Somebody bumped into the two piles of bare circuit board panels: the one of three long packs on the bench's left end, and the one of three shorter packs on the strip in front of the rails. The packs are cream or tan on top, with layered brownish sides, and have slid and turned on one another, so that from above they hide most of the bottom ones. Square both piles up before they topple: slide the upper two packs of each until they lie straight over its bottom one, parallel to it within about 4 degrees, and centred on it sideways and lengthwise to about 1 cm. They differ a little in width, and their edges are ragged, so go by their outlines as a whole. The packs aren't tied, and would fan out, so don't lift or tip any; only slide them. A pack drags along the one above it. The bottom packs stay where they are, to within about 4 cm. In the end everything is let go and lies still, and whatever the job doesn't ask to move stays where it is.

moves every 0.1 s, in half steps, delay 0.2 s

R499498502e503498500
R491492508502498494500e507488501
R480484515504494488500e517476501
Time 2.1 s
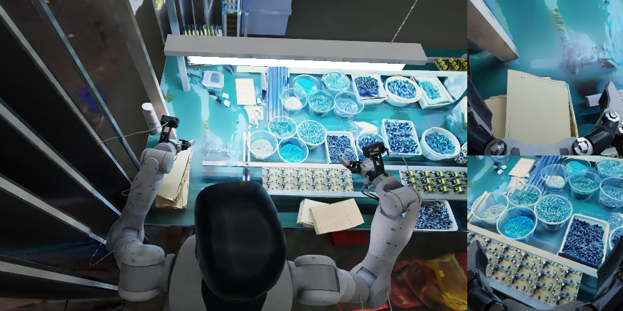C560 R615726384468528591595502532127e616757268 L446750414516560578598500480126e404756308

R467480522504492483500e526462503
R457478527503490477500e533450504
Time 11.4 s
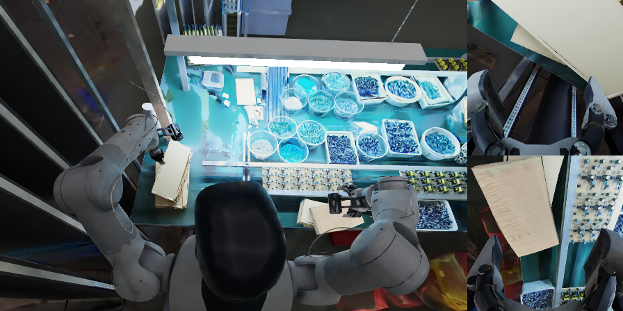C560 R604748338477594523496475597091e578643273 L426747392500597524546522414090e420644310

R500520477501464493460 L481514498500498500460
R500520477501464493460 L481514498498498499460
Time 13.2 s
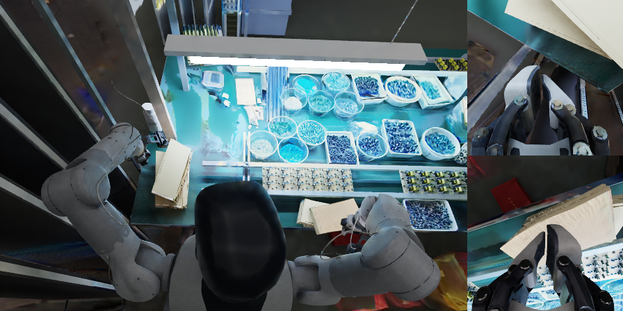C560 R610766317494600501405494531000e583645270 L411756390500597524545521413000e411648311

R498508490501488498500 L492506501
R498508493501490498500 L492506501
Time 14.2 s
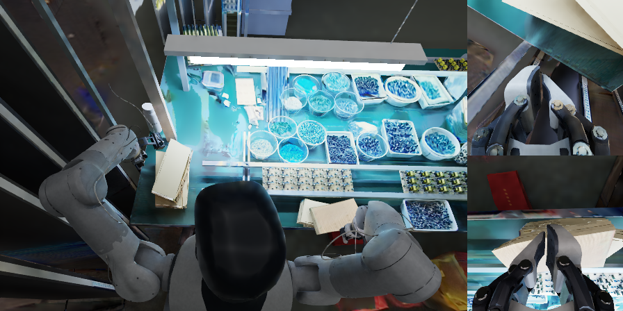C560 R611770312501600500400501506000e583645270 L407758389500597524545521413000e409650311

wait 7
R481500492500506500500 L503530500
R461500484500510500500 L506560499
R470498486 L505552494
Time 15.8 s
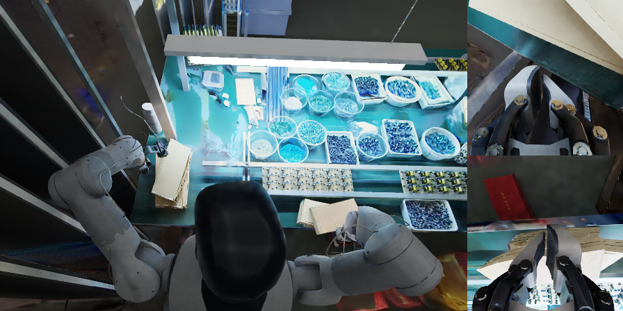C560 R605778310501600501401500510000e587647274 L407775389500597524546522414000e408657319

R501546493 L504526495
R504560498 L506510502
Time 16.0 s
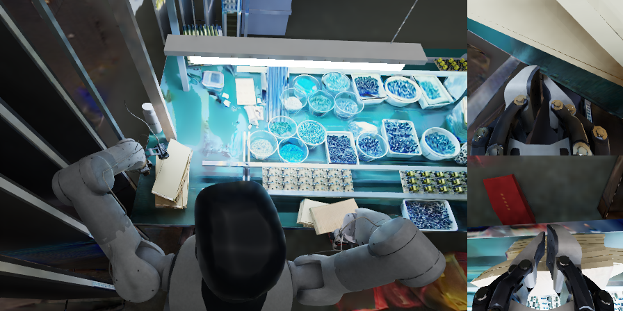C560 R605784310500600501401500510000e591649277 L407781389500597524546522414000e407660322

R500550497 L514506501
R500526500 L523500503
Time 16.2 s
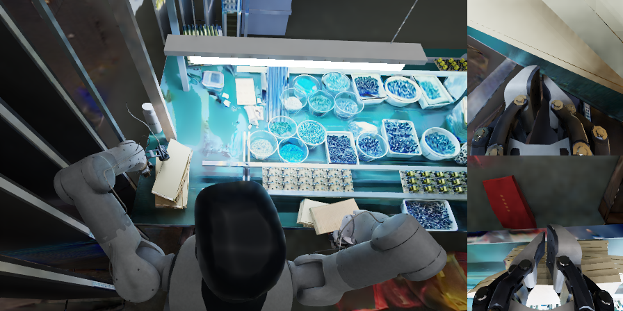C560 R606788310501600501401501511000e594651281 L407783389500597524546521414000e407661323

R502508510 L527496504
R503502515 L527496501
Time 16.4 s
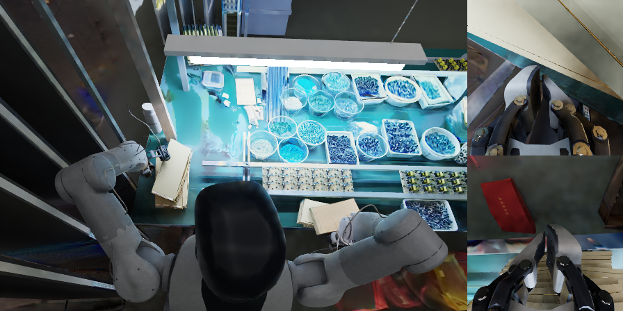C560 R605793310500600500401500511000e598654284 L409783390500597524546522414000e408662323

R503498518 L533496501
R503498518 L538496500
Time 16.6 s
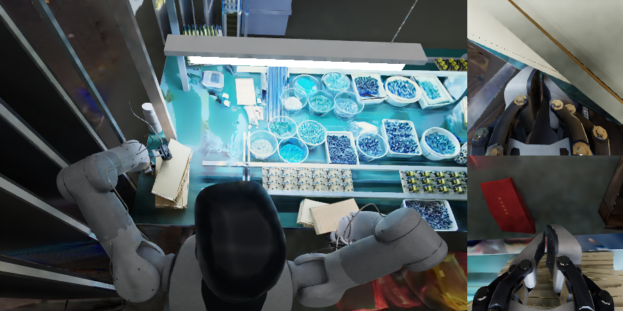C560 R605793311500600500401500510000e599655285 L410783390499597524546522414000e409661324

R503496518 L541496500
R504494521 L540496499
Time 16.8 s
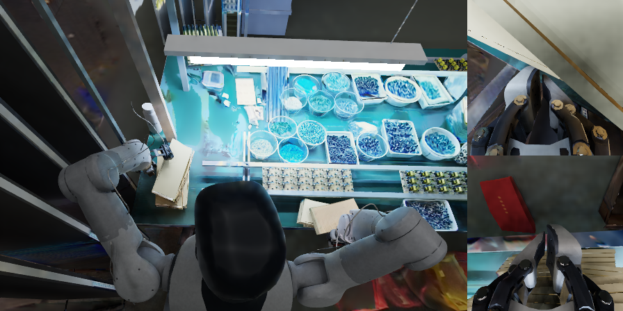C560 R606793312500600500401500511000e599655285 L412782391498597524546522414000e410661324

R507494526 L531498500
R508494525 L523500498
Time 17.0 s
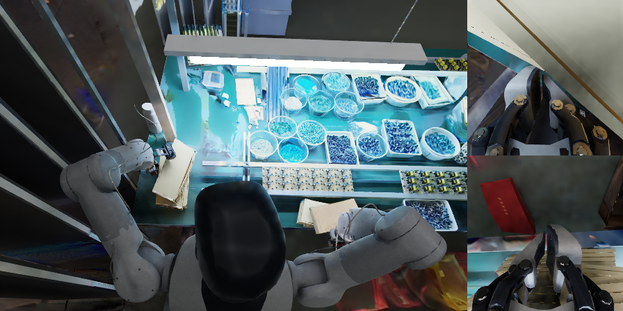C560 R605793313500600499401500511000e599655286 L415782391499597524546522414000e411661324

R507490526 L502498494
R507486526 L483494492
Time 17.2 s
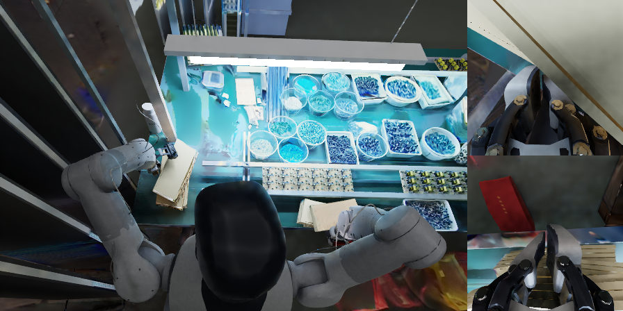C560 R605792315500600499401500510000e599655286 L416781391499597524546522414000e412660325

R508488525 L482466491
R510490523 L484438495
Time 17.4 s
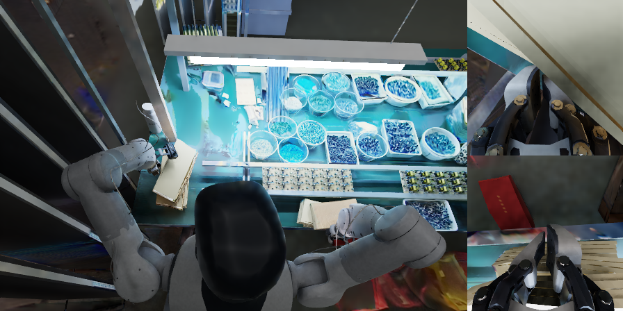C560 R605792316500600499401500511000e599656286 L416781391499597525546522414000e412660324

R510492523 L493426502
R510490526 L494426501
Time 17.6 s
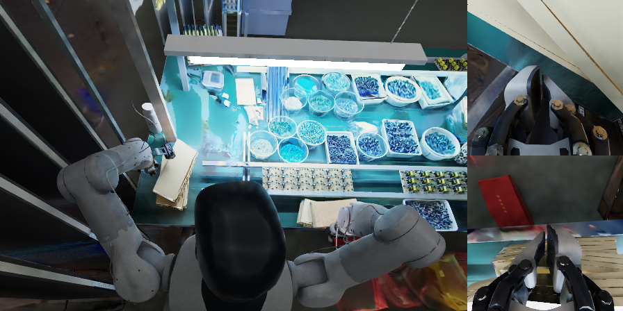C560 R605791317499600498401499511000e599655286 L414780390500597523546521413000e410659323

R510490529 L498426499
R509492528 L500428500
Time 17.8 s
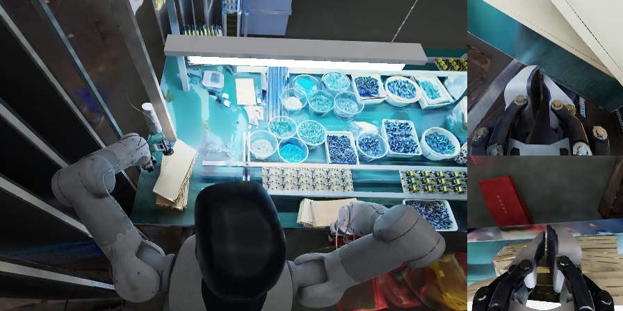C560 R605791318499600498401500511000e599655287 L414772390500597524545521413000e410655319

R509492528 L502458491498488499500
R507492523 L504484483497476497500
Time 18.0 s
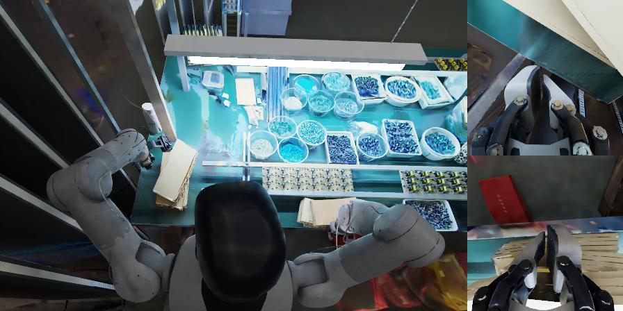C560 R606790319499600498401500511000e598655287 L413763390500597524546521414000e410652315

R505490504 L510498462494474498500
R503488484 L516498451494474498500
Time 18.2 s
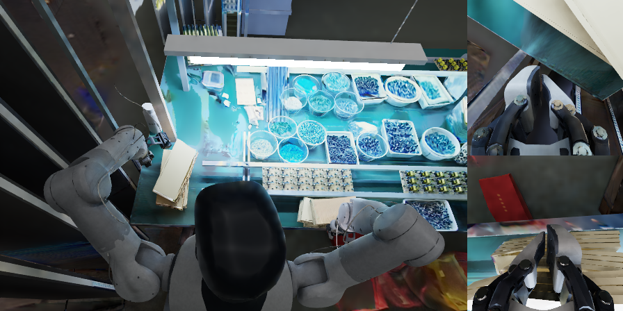C560 R606790320500600498401500511000e598655287 L414760389500597523551520417000e411650313

R501462480 L516498449493476499500
R503436484 L515498450493478499500
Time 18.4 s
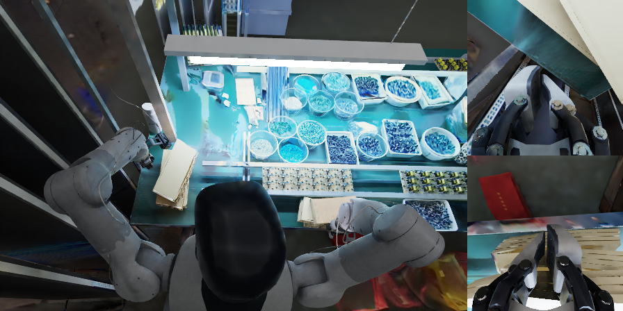C560 R606790320500600499401500511000e598655287 L415760387499598522558518420000e412649312

R505444494 L511496465496484499500
R506444499 L511496465496484499500
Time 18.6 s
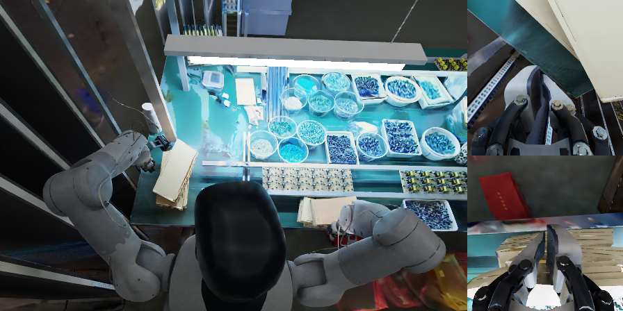C560 R606787318500600499401500510000e596653284 L417760382498598519565516426000e413647310

R501434498 L513498459496480499500
R505442504 L511498465496486499500
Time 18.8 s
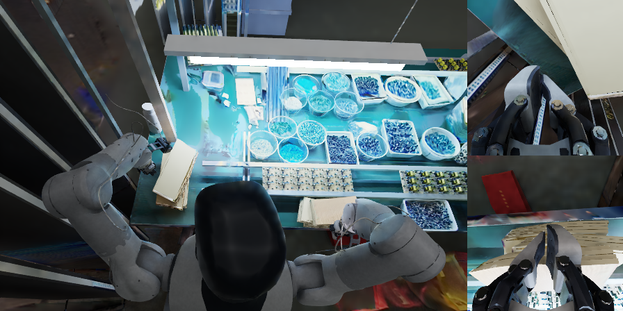C560 R606780317500600500401500510000e591649278 L418760377498598517571514431000e414645308

R495472509500504484500 L510498462496484499500
R484492513497508472500 L514498454496476499500
